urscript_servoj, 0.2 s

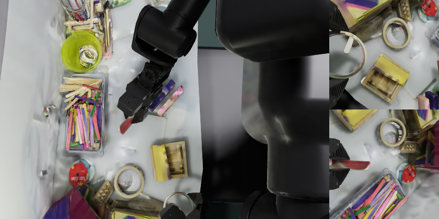R joints -8 -26 59 -101 -24 48 -6, 275 27 99, 28 41 -87, 82 -57 0, 16. L joints 54 43 0 -119 3 33 -20, 125 285 107, 24 -24 -94, -71 -70 0, 86. Camera 171 161 1131, 1 -15 -99, -100 -5 0
servoj([-0.1338, -0.4530, 1.0282, -1.7649, -0.4125, 0.8410, -0.0976]) # right
rq_move(216) # right
servoj([0.9361, 0.7574, -0.0056, -2.0821, 0.0563, 0.5714, -0.3455]) # left
rq_move(51) # left

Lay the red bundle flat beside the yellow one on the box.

servoj([-0.1313, -0.4562, 1.0324, -1.7684, -0.4096, 0.8403, -0.1004]) # right
rq_move(248) # right
rq_move(85) # left
